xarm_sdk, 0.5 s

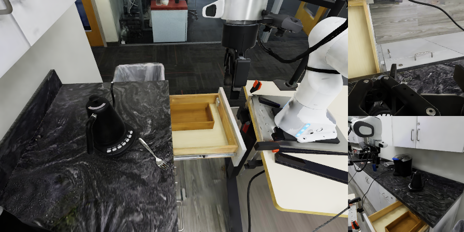R 330 139 535, -6 24 -97, -1 97 24, 80. Camera 451 528 847, 5 -67 -74, -100 -8 0
arm.set_servo_cartesian([330.1, 138.6, 534.5, 166.1, -2.9, -178.6])
arm.set_gripper_position(780)

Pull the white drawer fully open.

arm.set_servo_cartesian([343.2, 174.4, 463.5, 176.1, -0.3, -164.5])
arm.set_gripper_position(688)
